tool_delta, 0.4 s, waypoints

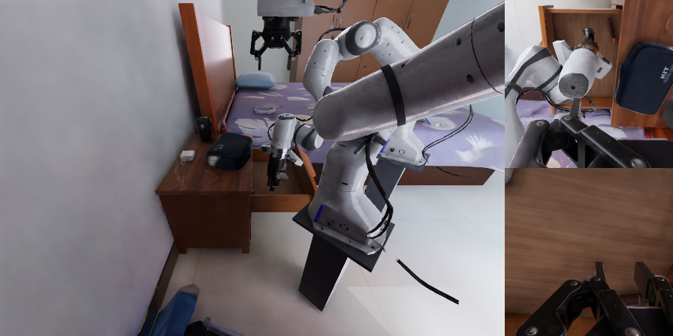R 90 598 738, -15 98 -11, 19 -8 -98, 40. L 70 83 695, 0 99 17, -100 0 1, 89. Camera 484, 0 55 83, 100 0 0

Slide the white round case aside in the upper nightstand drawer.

R652404459508541538501 L500500500
